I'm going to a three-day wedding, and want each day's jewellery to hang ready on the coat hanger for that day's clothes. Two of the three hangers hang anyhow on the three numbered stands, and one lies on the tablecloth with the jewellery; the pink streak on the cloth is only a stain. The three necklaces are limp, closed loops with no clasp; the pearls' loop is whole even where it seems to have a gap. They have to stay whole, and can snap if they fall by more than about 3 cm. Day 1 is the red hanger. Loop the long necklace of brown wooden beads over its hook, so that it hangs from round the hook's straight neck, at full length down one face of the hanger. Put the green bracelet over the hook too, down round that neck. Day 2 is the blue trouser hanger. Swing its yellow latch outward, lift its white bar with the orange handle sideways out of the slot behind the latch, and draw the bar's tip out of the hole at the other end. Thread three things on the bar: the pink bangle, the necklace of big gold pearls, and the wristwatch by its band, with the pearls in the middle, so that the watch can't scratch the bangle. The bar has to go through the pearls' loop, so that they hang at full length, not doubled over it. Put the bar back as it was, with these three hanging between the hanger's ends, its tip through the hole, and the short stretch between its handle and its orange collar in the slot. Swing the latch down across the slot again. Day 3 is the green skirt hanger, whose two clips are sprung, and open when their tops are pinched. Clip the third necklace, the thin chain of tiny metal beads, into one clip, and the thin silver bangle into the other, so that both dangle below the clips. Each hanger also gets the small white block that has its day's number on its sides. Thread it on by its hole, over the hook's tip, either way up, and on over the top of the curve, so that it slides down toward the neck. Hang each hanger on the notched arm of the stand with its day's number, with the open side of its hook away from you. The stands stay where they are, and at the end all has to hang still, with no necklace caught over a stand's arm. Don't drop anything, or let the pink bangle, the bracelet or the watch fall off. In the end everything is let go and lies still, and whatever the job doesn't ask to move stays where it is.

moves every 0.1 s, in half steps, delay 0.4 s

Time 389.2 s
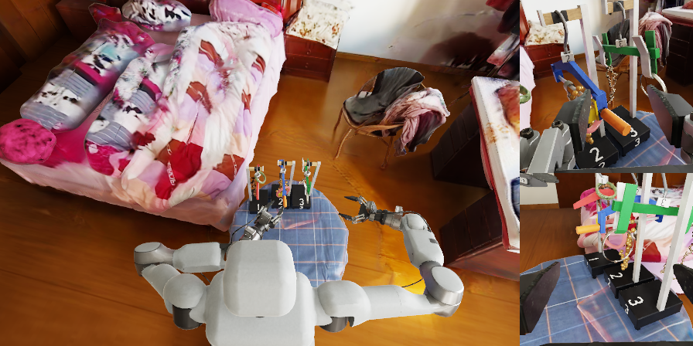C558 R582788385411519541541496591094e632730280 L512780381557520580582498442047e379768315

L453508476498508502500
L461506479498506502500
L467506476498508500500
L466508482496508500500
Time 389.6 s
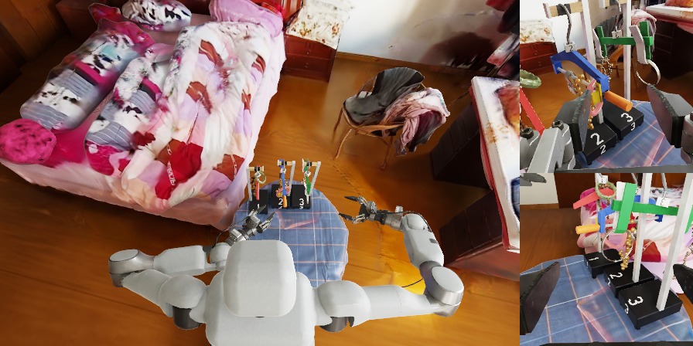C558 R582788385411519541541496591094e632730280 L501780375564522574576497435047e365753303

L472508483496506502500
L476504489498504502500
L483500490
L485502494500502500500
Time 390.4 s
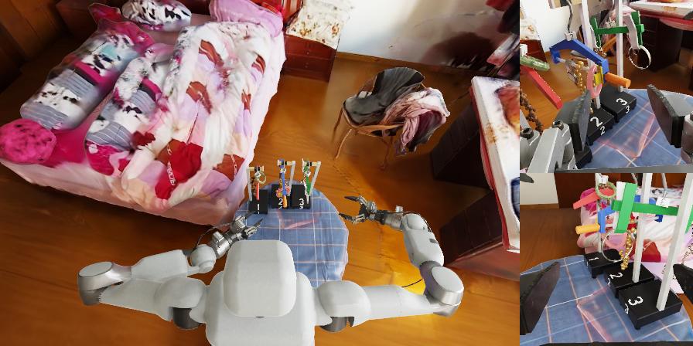C558 R582788385411519541541496591094e632730280 L492781370569523569571497430047e356738289

L491506495
L494506499
L498504498
L498504498
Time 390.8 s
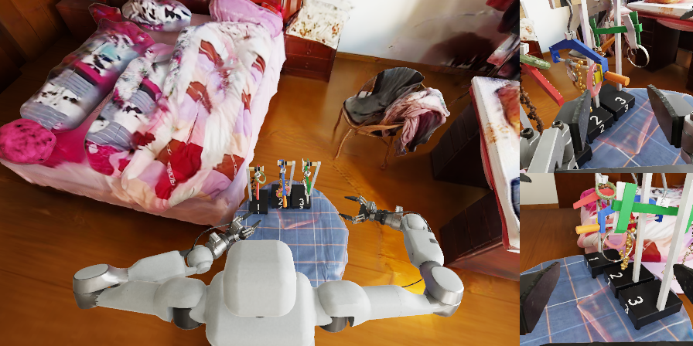C558 R582788385411519541541496591094e632730280 L490781368570523567570496428047e356736287

hold
hold
hold
hold
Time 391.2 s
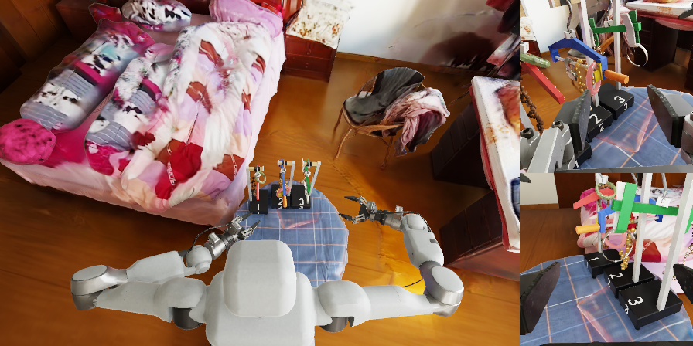C558 R582788385411519541541496591094e632730280 L490781368570523567570496428047e355735286

hold
hold
hold
hold
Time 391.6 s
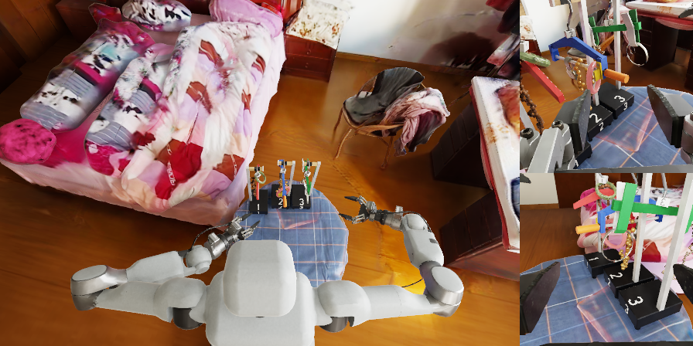C558 R582788385411519541541496591094e632730280 L490782368570524567570496429047e355734286

hold
hold
hold
hold
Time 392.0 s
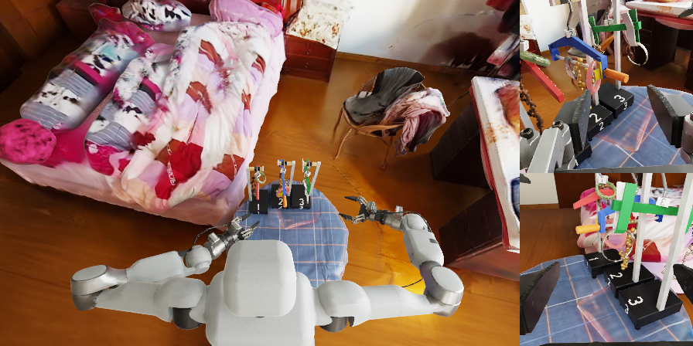C558 R582788385411519541541496591094e632730280 L490782368570524567570496429047e355734286

hold
hold
hold
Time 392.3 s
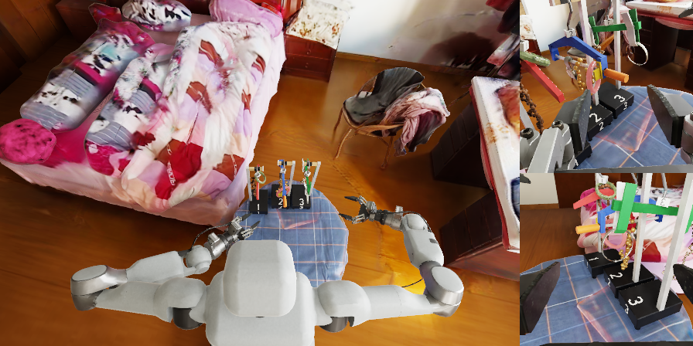C558 R582788385411519541541496591094e632730280 L490782368570524567570496429047e355734286

hold
hold
hold
hold
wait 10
done
